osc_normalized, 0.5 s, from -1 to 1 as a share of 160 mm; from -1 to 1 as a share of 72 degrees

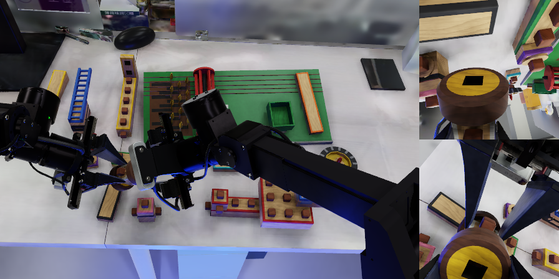R 324 122 107, 0 80 -60, 83 33 45, 51. L 325 167 91, 14 -75 -65, 98 2 18, 31. Camera -10 8 700, 57 0 -82, 7 -100 5

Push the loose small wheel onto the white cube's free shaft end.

[-0.005, 0.034, -0.075, -0.007, 0.012, 0.000, 0.76, -0.012, -0.038, 0.034, -0.031, 0.001, -0.013, 1.00]
